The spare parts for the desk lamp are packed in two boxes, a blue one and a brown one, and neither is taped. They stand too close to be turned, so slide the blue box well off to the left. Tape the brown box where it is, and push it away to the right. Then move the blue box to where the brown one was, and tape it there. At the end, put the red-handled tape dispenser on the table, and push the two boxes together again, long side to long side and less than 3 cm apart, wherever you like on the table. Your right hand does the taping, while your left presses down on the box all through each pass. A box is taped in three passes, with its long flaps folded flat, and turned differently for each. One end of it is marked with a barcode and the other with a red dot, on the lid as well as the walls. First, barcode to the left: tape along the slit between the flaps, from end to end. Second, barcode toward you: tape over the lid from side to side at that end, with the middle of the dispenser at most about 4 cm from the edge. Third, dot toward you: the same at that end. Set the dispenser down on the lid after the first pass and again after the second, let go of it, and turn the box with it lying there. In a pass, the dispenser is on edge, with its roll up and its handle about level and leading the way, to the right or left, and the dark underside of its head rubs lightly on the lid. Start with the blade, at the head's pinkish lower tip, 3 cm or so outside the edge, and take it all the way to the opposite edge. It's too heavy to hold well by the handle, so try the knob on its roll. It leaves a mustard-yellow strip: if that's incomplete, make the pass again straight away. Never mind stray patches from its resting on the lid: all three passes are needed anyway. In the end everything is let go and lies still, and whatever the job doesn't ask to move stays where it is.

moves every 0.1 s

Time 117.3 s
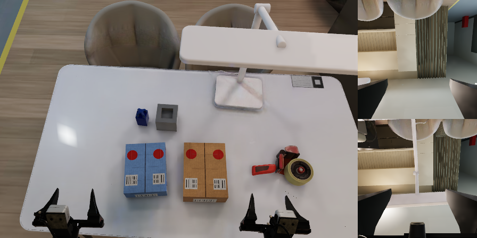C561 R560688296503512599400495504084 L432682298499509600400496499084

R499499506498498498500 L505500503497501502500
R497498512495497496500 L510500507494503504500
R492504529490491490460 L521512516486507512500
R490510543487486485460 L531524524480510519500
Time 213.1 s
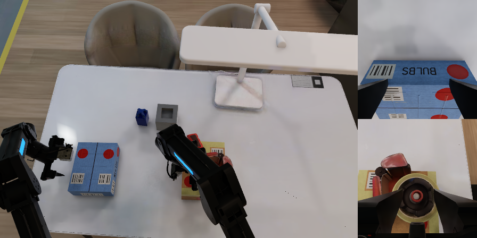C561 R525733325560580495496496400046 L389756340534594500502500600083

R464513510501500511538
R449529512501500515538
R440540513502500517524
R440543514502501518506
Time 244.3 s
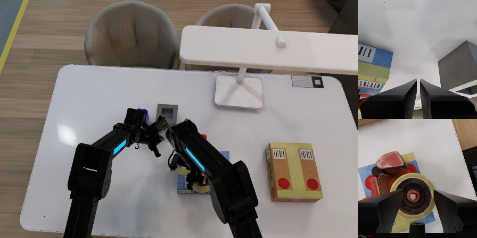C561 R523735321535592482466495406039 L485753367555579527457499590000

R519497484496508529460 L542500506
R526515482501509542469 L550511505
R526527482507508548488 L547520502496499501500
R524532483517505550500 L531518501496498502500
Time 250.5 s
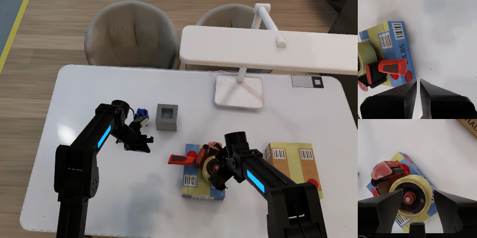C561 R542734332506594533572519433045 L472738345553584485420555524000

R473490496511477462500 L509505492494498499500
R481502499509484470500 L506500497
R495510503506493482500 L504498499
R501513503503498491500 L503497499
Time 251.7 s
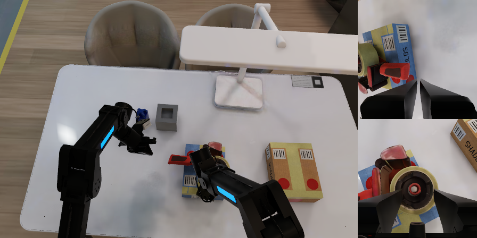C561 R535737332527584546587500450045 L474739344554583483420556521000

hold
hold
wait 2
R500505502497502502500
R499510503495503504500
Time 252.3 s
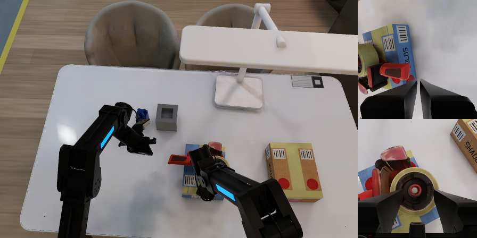C561 R535737332528585546587499450045 L474739344554583483420556521000

R498518502494503505500
R497523501495503504500
R497520500497502503500
R497514500
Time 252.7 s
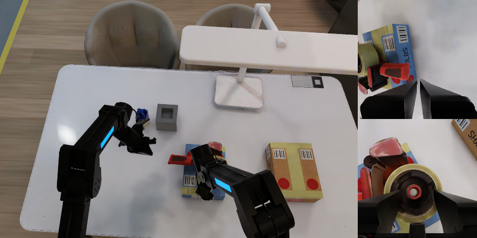C561 R535745333527588539584498446045 L474739344554583483420556521000

R497506501
R497503501
R498503499499500502460
R498503498499500502460
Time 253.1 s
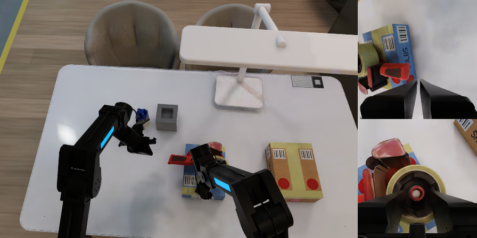C561 R535745334526588540584499446027 L474739344554583483420556522000

R498503497499500501469
R498503497499500501478
R499503497499500501478
R500503497499500501478
R499491498
R499478497
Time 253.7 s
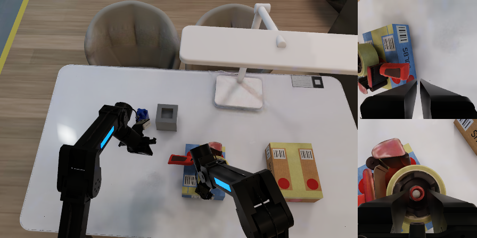C561 R535745333525589538584499446023 L474739344554583483420556522000

R498454497499501501490
R497432503503502500490
R493434511509513503490
R491448511512523506490
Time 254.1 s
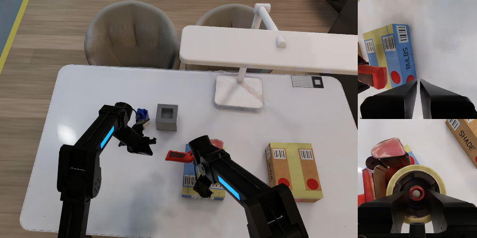C561 R532729330524591533580501440023 L474739344554583483420556522000

R495470505511533509490
R499479504511540510490
R498480508514543511490
R496482510515544511490
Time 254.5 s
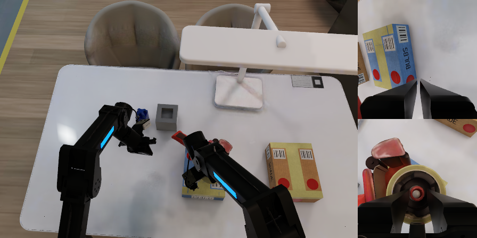C561 R531725327526593527548511413023 L474739344554583483420556522000

R495483508516544510490
R495484507516544510490
R494484507517544509490
R493484508518544509490
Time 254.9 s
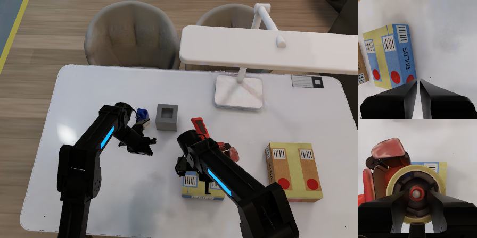C561 R527724326528594521488526404023 L474739344554583483420556522000

R492484508519544509490
R492484507520543509490
R491484507521542509490
R491484507522542510490
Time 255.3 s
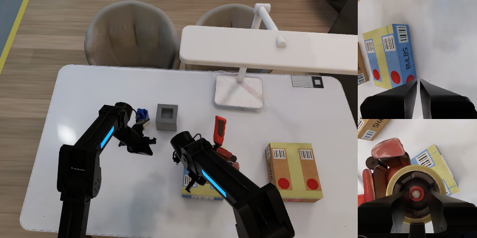C561 R523724323528594520438534429023 L474739344554583483420556522000

R490484508524541511490
R491483508526541512490
R489481509528539514490
R489480510529537515490
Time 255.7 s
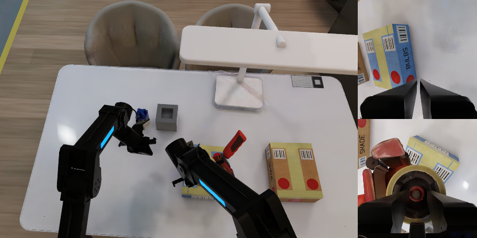C561 R518724320523594527408530474023 L474739344554583483420556522000

R488480510531534518490
R487480511532533520490
R486478513534529523490
R485476515536525526490
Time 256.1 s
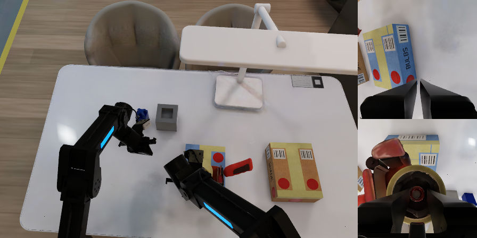C561 R513724317510589544401503515023 L474739344554583483420556522000

R485474516538520528490 L498498501
R484472518539516531490 L497497501
R484471519540511532490 L510506502500498500500
R483469519540507533490 L524516503500496500500
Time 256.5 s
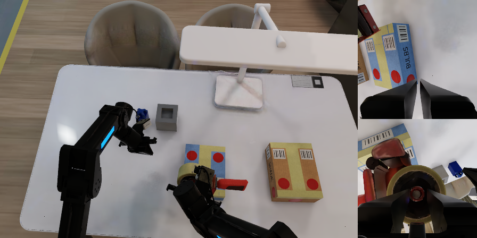C561 R508726314488571569411461524023 L476739344554583484420556521000

R480471519534504526490 L545523501500495500500
R477474517528503520490 L558527498499495500500
R479481515520503512490 L562524498499495500500
R485487513515504507490 L562520501499494500500
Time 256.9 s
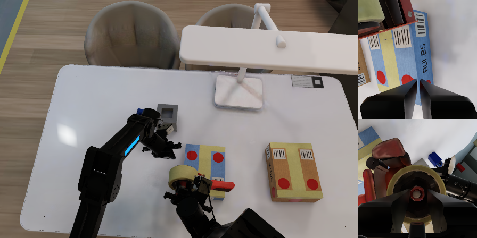C561 R501729314475555580419442514023 L498748343555582485420557518000

R492487514513506505490 L552518502499494500500
R495484515512506504490 L543518501500495501500
R497476517512506504490 L524518501500496502500
R498475516511505504490 L512516502500497502500
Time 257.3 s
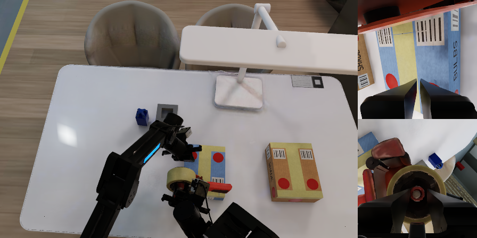C561 R499732314475554581420442514023 L514753343556582486420557516000

R498476515511505504490 L502510504500497502500
R498475515511505504490 L498506504501498502500
R498475514510505504490 L498504503
R499475514510505504490 L498504503
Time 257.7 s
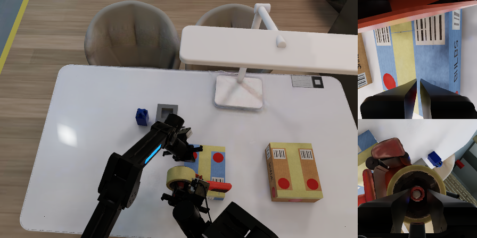C561 R499730315476551583421441514023 L514755343555582487419557515000

R499478512509504503490 L498503502
R500485508506502502490 L498503502
R500492504503501501490 L499503502
R500497501 L499502501
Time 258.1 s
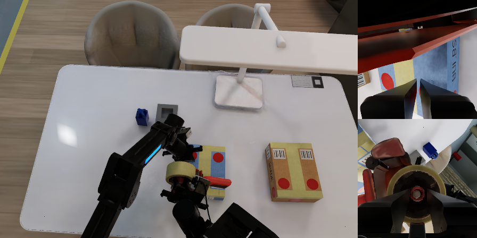C561 R499726317477545586423438512023 L514755344555583488418556515000

hold
hold
hold
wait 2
R499503500 L500503500
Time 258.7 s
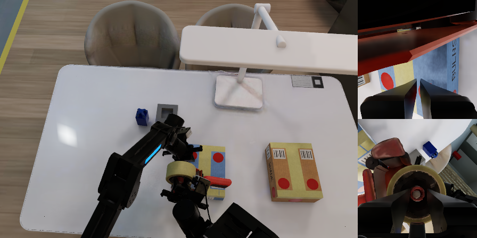C561 R499726317477545586423438512023 L514755344554583488418556514000

R498506501 L501505500
R497512501501500500490 L501508500
R497517501 L502509501
R497516501 L503508501
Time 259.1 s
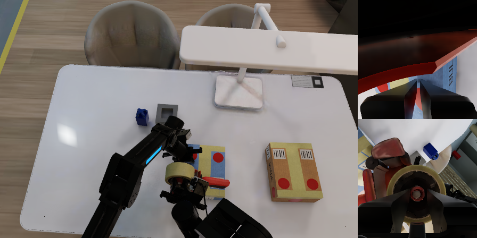C561 R498730318477544587423438511023 L514759343554583488418556514000

R498513502501501500490 L502506501
R499508501 L502503501
R500506500 L501503500
R504504500 L500503499
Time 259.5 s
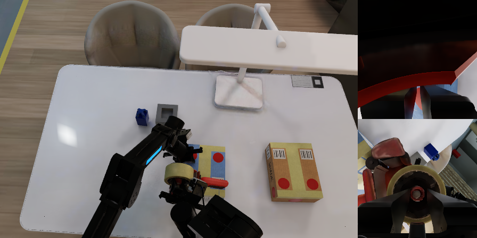C561 R497732318478543588423437511023 L514759344555583488419556514000

R508504499 L500503500
R517503497 L500503499
R523504496 L500503499
R529503496 L500503499
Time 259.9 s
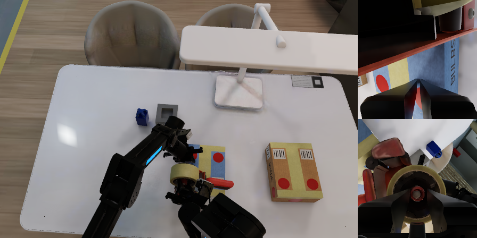C561 R503732318478542588423437511023 L515759344555582488419557514000

R531502495 L500503499
R532503495 L499503499
R532503495 L499503499
R531502494 L499502499
